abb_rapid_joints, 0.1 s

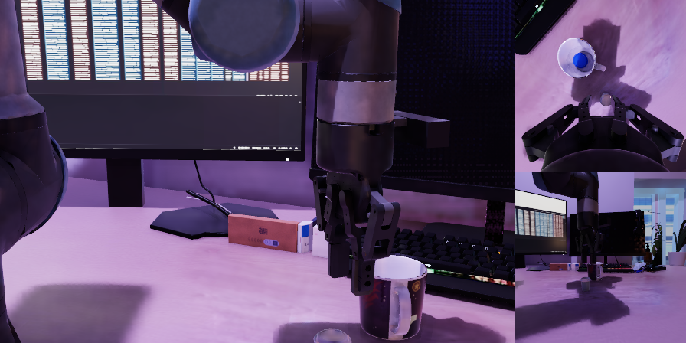R joints -245 -94 135 -131 -90 -23, 275 -274 104, 0 0 -100, -67 -74 0, 42. Camera -312 -465 337, 87 44 -21, 45 -89 0
MoveAbsJ [-245.0,-93.5,135.3,-131.5,-90.0,-22.6], vmax, fine, tool0;
g_MoveTo 41.5;

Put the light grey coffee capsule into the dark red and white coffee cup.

MoveAbsJ [-249.3,-93.9,141.4,-137.3,-90.0,-26.9], vmax, fine, tool0;
